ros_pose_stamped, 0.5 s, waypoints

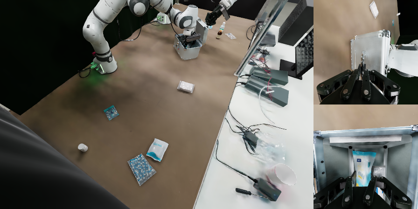R 490 43 46, 7 7 -100, -67 -74 -10, 51. L 561 144 230, -45 -50 -74, -49 -55 67, 12. Camera 823 -1099 768, -28 49 -82, 86 52 1
right_pose: {position: {x: 0.4897, y: 0.0429, z: 0.0463}, orientation: {x: -0.932, y: 0.360, z: -0.021, w: 0.044}}
right_gripper: {position: 0.0506}
left_pose: {position: {x: 0.5607, y: 0.1440, z: 0.2304}, orientation: {x: 0.872, y: -0.329, z: -0.130, w: 0.338}}
left_gripper: {position: 0.0120}

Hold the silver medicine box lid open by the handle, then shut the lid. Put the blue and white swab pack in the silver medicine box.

right_pose: {position: {x: 0.4888, y: 0.0419, z: 0.0463}, orientation: {x: -0.932, y: 0.360, z: -0.015, w: 0.043}}
right_gripper: {position: 0.0503}
left_pose: {position: {x: 0.5592, y: 0.1465, z: 0.2274}, orientation: {x: 0.872, y: -0.332, z: -0.131, w: 0.334}}
left_gripper: {position: 0.0004}
